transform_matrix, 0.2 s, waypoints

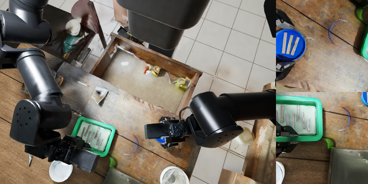R 456 -69 39, -3 22 -97, 99 13 0, 11. L 265 179 8, 14 -26 -96, -88 -48 0, 80. Camera 340 100 691, -27 -13 -96, -43 90 0
right matrix: -0.122 0.992 -0.029 0.456 0.966 0.126 0.225 -0.069 0.226 0.000 -0.974 0.039; gripper: 0.011
left matrix: 0.460 -0.877 0.136 0.265 -0.839 -0.480 -0.256 0.179 0.290 0.004 -0.957 0.008; gripper: 0.080

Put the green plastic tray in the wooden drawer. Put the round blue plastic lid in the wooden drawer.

right matrix: -0.122 0.992 -0.029 0.456 0.966 0.126 0.225 -0.070 0.226 -0.001 -0.974 0.048; gripper: 0.000
left matrix: 0.460 -0.877 0.136 0.265 -0.839 -0.480 -0.256 0.179 0.290 0.004 -0.957 0.017; gripper: 0.060
